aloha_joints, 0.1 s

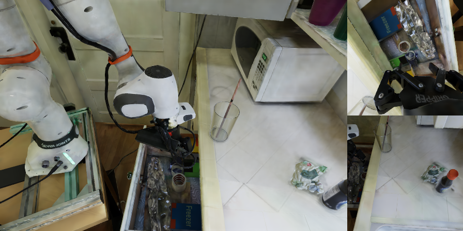R joints -4 3 -23 -159 -8 171 -59, 366 -187 -50, 8 -10 -99, -64 76 -12, 84. Camera 211 -565 555, 27 66 -70, 92 -38 0
[-0.061, 0.061, -0.409, -2.780, -0.147, 2.977, -1.035, 1.00]

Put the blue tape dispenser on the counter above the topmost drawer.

[-0.162, 0.168, -0.293, -2.745, 0.100, 3.046, -1.343, 1.00]
